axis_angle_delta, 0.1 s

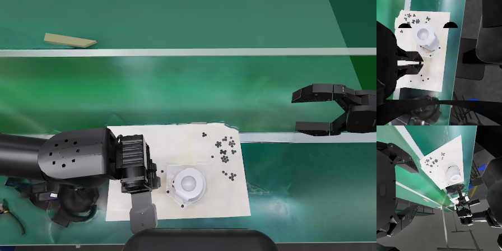R 370 -246 303, 23 83 -50, 27 44 86, 108. L 214 114 142, -1 0 -100, -13 99 0, 9. Camera 153 2 762, 37 0 -93, 0 -100 0

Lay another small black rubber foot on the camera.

right position: 0.0 0.0 0.0; gripper: 10.8
left position: -0.5 -4.3 1.9; rotation: 0.01 -0.30 -0.95 1.3; gripper: 0.5
